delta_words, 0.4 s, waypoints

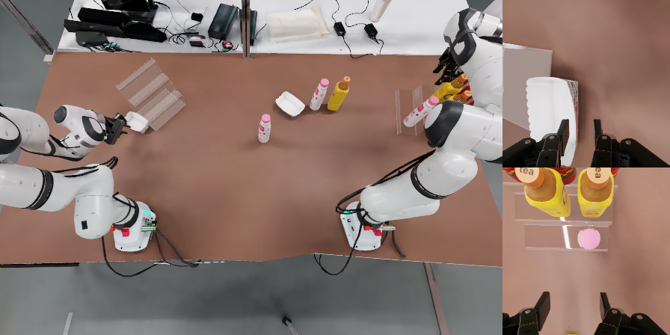R 791 864 733, 4 100 0, -13 0 -99, 60. L -623 1147 635, 23 91 33, -48 40 -78, 28. Camera 1213, 1 94 35, 100 -1 0

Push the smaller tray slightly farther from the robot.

R right 144 up 2 away 38 tipnear 1 cw 2 tipright 2 close 1 L left 3 up 11 away 15 tipaway 2 open 1
